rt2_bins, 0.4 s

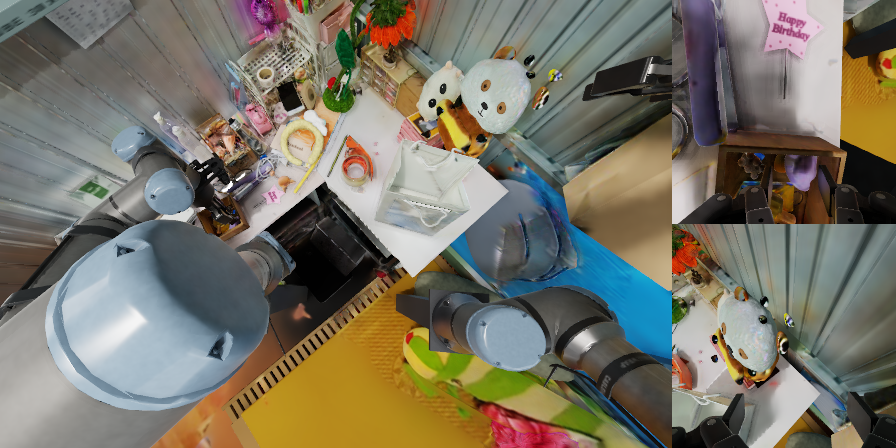R 371 -366 403, 48 1 -88, 0 -100 0, 87. L 244 373 22, -20 -20 -96, -69 -66 29, 43. Camera 75 -2 735, 23 7 -97, 8 -100 -6

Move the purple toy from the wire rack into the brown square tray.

0 128 128 128 128 128 128 1 126 137 167 145 111 127 126
